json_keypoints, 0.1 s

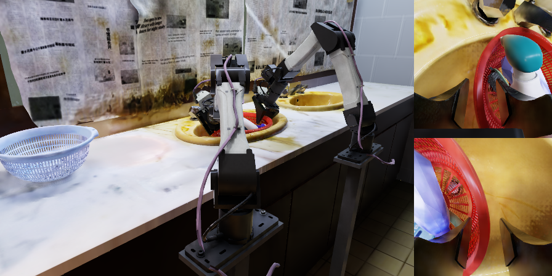R 449 -381 11, 52 10 -85, -19 -95 -23, 45. L 511 -122 21, 86 -35 -38, -16 -88 44, 44. Camera -296 663 367, 69 -65 -33, -69 -73 0
{"right": {"points": [387.2, -392.5, 113.4, 455.6, -350.2, 18.8, 443.1, -411.8, 4.1]}, "left": {"points": [407.9, -79.8, 66.7, 505.5, -149.8, 35.5, 516.0, -93.7, 7.3]}}

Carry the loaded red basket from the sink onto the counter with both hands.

{"right": {"points": [384.0, -391.7, 106.6, 452.0, -352.5, 10.3, 437.9, -413.2, -3.2]}, "left": {"points": [408.3, -79.3, 56.6, 505.9, -149.0, 24.6, 516.1, -92.7, -3.4]}}
